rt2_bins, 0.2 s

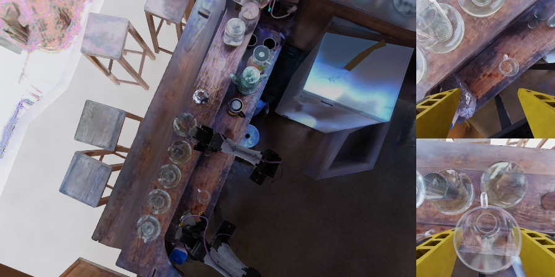R 403 -182 256, 39 10 -91, 24 -97 0, 80. L 208 207 241, 35 -22 -91, -51 -86 1, 94. Camera 321 -142 1590, 3 -5 -100, -85 -52 0

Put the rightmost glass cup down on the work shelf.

0 107 137 126 129 128 139 58 128 128 128 128 128 128 1
